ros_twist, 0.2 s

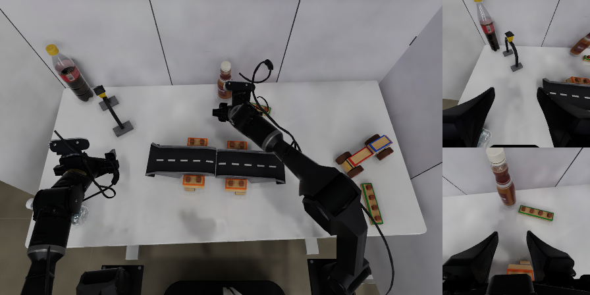R 474 -39 121, 60 6 -79, -3 -99 -10, 55. L 302 334 192, 74 7 -66, 8 -100 -1, 79. Camera 2 13 852, 43 -1 -90, -2 -100 0

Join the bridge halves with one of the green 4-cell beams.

right_twist: {linear: {x: 0.088, y: -0.085, z: 0.004}, angular: {x: -0.12, y: -0.08, z: -0.37}}
right_gripper: {position: 0.056}
left_twist: {linear: {x: 0.001, y: 0.000, z: 0.001}, angular: {x: 0.00, y: 0.00, z: 0.00}}
left_gripper: {position: 0.080}
